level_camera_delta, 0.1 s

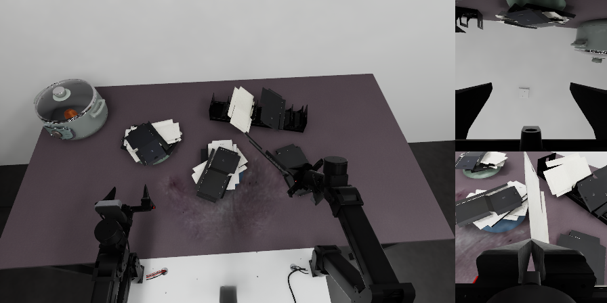R 207 796 396, -56 57 60, 73 -1 68, 0. L -334 803 329, -3 14 99, -100 9 -4, 106. Camera 986, 0 86 51, 100 1 0

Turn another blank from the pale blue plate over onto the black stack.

R517498497484502516499
